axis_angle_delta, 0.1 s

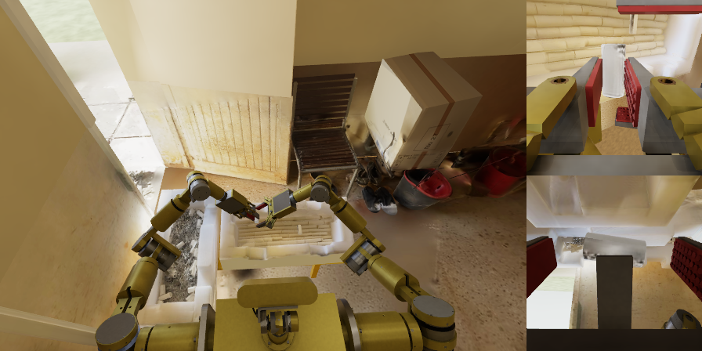R 505 50 279, 0 76 -65, -100 0 0, 82. L 504 61 290, 0 -56 -83, 0 -83 56, 17. Camera -112 16 1328, 63 0 -77, -4 -100 -3

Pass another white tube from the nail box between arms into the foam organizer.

right position: 0.1 -0.2 -0.1; rotation: -0.72 0.25 -0.65 0.5; gripper: 8.1
left position: 0.0 0.0 0.0; rotation: 0.53 -0.74 0.41 0.1; gripper: 0.3
